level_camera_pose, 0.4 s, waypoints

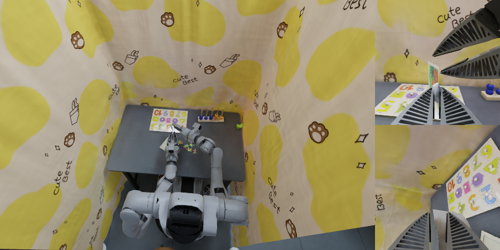R -65 1204 767, -65 37 66, 44 89 -7, 29. L -78 1259 733, 0 8 100, 100 -2 0, 9. Camera 1384, 2 84 54, 100 -2 0
R484801442435537566544589493029 L480815433500508600600498500009

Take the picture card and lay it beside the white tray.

R484801441435537566544589493030 L480815433500508600600498500004
